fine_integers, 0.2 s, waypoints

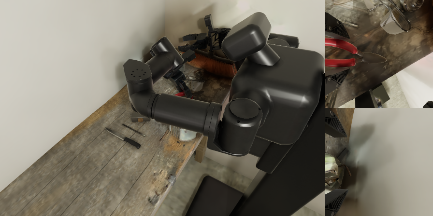R 483 -335 215, 92 26 -28, 27 -96 -1, 103. L 313 -132 73, -33 -26 -91, -86 47 18, 62. Camera -19 613 816, 38 -58 -72, -85 -53 -1
48293,-33520,21490,-23624,-3131,-17713,10300,31337,-13231,7294,14242,-23053,678,6200

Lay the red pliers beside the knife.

48293,-33520,21490,-23624,-3131,-17713,10300,31961,-13031,7301,14663,-22497,1183,2089
